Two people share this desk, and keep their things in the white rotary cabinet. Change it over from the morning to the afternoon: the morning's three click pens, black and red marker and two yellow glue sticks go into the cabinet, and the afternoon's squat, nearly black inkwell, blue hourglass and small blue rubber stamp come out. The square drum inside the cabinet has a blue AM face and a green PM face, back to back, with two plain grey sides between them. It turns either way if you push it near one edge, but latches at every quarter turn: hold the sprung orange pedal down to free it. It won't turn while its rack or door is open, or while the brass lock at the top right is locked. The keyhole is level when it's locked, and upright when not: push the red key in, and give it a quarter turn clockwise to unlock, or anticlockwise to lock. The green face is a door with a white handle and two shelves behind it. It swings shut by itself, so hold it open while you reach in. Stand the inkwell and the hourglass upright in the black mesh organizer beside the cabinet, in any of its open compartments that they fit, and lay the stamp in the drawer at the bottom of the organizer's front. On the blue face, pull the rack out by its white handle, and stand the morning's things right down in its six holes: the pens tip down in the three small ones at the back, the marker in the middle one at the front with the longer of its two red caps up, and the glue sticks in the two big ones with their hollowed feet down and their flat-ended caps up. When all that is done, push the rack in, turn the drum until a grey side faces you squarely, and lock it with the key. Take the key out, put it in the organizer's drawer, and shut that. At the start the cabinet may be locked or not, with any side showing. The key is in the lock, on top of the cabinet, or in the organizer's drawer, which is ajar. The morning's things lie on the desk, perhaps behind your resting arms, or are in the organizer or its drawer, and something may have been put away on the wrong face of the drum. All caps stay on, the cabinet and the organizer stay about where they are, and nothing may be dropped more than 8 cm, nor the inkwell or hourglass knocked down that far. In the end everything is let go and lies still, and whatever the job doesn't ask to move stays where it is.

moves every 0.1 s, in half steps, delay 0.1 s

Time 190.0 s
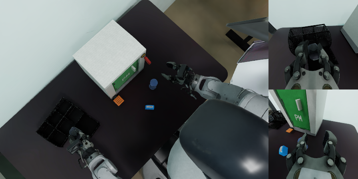C578 R532792337410510542543500590054e657758279 L418801258433522570572500569027e514768156

L462508533
L472508526
L478508521
L481506518
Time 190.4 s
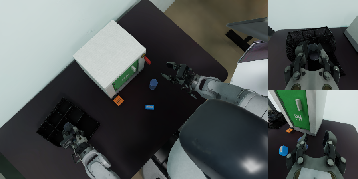C578 R532792337410510543543500590054e657758279 L410802263432522570572500569027e508770163

L484504515
L488504514
L494502511
L495506510
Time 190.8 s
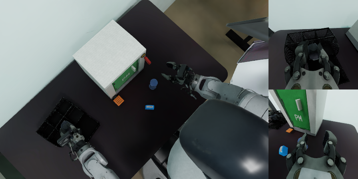C578 R532792337410510542543500590054e657758279 L407803265432522570572500569027e505771166

L493508510
L496508507
L500506506
L503508506
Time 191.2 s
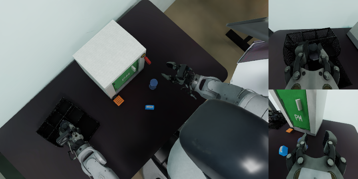C578 R532792337410510542543500590054e657758279 L406804266432522570572500569027e504771167

L503508503
L503504503
L503502503
L503502503
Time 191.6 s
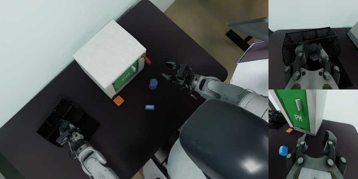C578 R532792337410510542543500590054e657758279 L406805266432522570572500569027e503771168

L503500503
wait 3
L501502501500502500514
L501500501500502500511
L500500500500500500509
hold
hold
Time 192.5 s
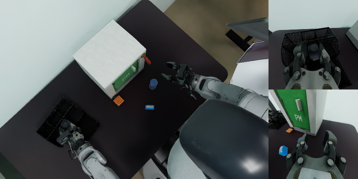C578 R532792337410510542543500590054e657758279 L406805267433522571573500568037e504771167

hold
L518490478
L535478459
L531484460
L540488473500502500500
